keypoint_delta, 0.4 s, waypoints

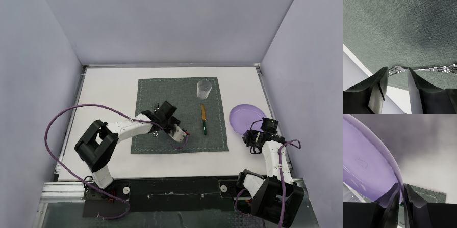R 377 884 390, 14 89 43, -25 45 -85, 5. L -19 882 486, 32 85 42, -53 53 -67, 32. Camera 953, 1 86 51, 100 -1 0

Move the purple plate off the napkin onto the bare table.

R529520501501502496502498504 L500500500497502497502498503
